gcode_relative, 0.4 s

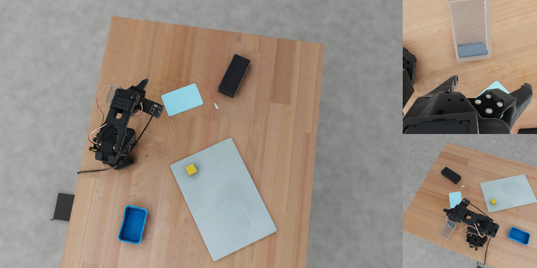R 19 132 61, 2 11 -99, 25 96 11, 80. Camera 245 -215 1292, -3 22 -97, 99 13 0

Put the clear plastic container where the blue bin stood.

G91 G1 X-14.9 Y-1.9 Z-2.6 A-0.8 B0.5 C3.3 S80.2
